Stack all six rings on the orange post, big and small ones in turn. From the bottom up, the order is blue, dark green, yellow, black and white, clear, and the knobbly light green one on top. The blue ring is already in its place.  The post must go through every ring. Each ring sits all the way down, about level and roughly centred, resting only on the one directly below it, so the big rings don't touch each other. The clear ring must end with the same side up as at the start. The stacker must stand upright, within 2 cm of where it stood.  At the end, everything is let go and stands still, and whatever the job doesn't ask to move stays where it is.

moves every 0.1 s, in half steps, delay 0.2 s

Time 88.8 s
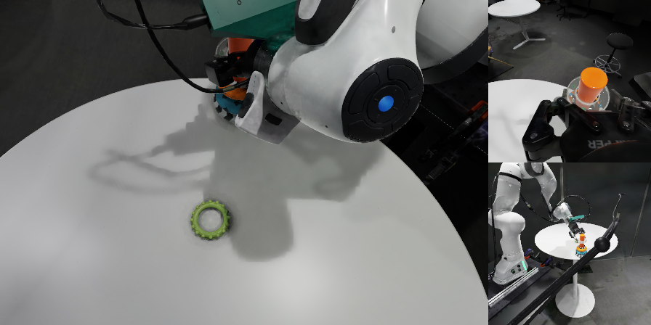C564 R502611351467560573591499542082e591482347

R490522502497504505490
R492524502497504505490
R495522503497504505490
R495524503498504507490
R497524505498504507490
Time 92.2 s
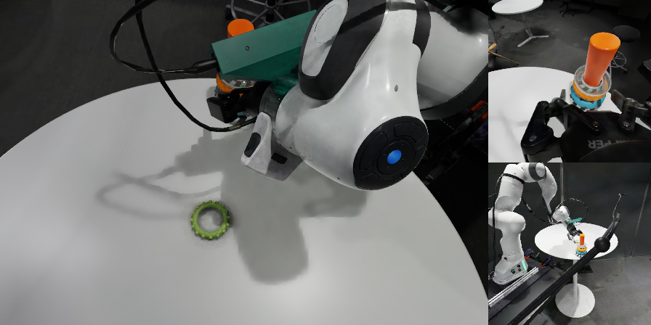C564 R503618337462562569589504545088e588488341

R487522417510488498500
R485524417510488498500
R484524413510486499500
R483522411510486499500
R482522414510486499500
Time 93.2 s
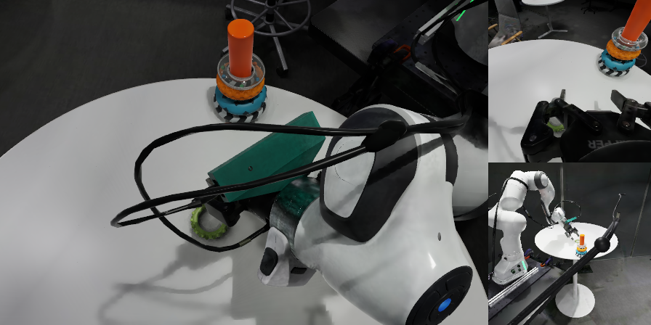C564 R498627303450562561579504561088e586501327

R484514436511488501500
R485510448511490501500
R486506460511492501500
R488502468511492501500
R491500473511494501500
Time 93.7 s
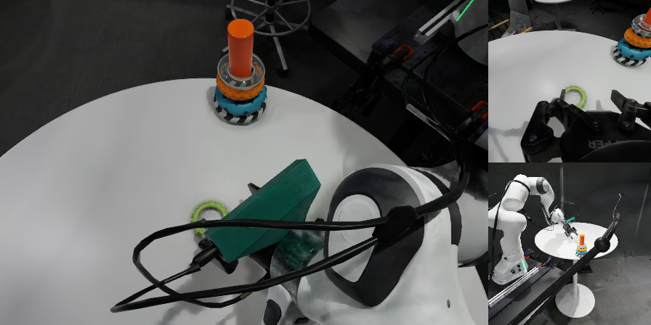C564 R496631291446561558575504566088e585509322

R492498477511494501500
R495496481511494501500
R495496481511494501500
R496496483509494502500
R496494485509494502500
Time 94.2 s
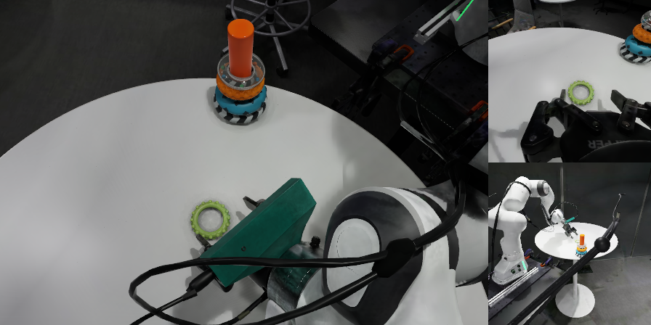C564 R495633287445561557573504568088e585512320

R498494490511496501500
R499492496511496501500
R498492499511496501500
R500490500509496502500
R500490500509496502500
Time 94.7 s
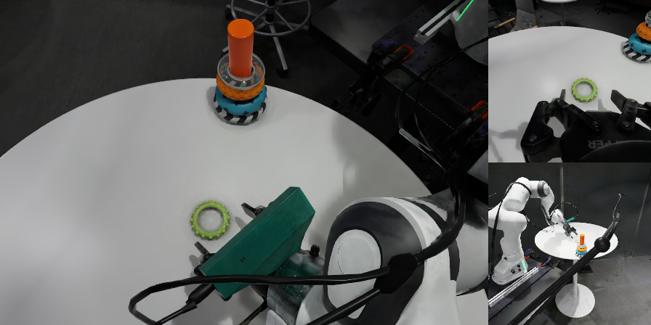C564 R494633285444561556573503569088e585514319

R500490500509498502500
R500494500506498500500
hold
hold
hold
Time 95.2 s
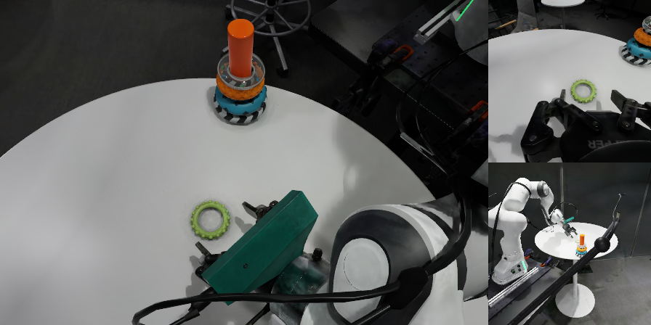C564 R495632285443558558572501570088e585514319

hold
R488512511
R480524520498500499500
R480524520
R476532521
R475534517493500498500
R476534512491498498500
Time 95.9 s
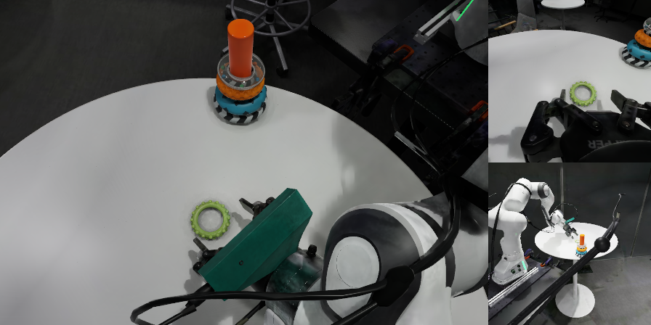C564 R493635288443557559572499569088e584516319

R481528507491498498500
R485526504492498500500
R486524502492500500500
R488524501492500500500
R488526501492500500500
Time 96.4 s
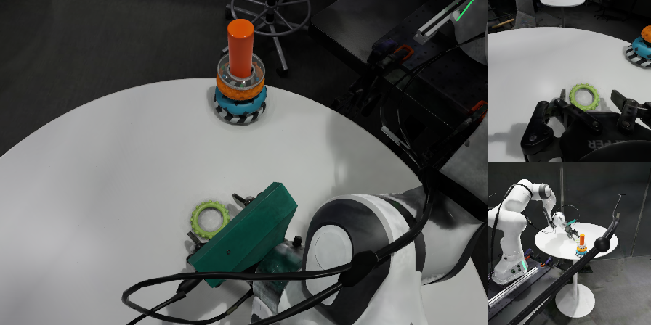C564 R490638291444558559572499569088e582518319

R488526501492500500500
R488524501492500500500
R490522501492500502500
R491518498492500502500
R493514496492500502500
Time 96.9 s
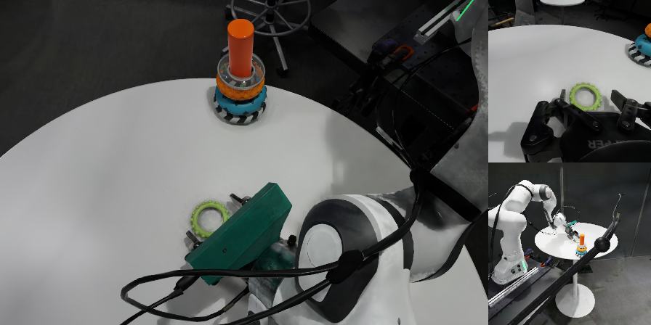C564 R489641292444558559572499569088e581520319

R493512496492500502500
R493510496492500502500
R495508497492500500500
R495508497492500500500
R498504500494500501460
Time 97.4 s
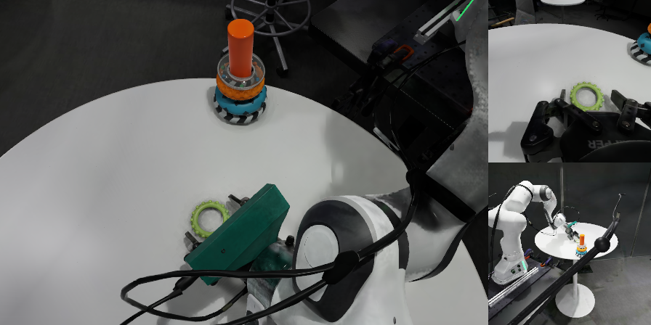C564 R489642291444558558572500570088e581520319

R500502502498500500460
R503502503500500500460
R505500503500500500460
R505500503500500500460
R505500503500500500460
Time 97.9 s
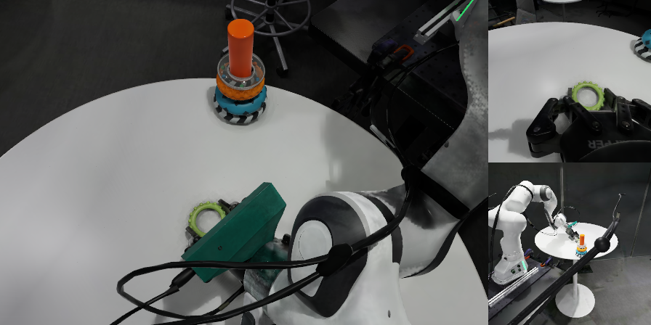C564 R488642291443559557572502570065e580520319

R505500503500500498460
R505500503
R505500503
R505500503
R505500503
R505500503
R505500503
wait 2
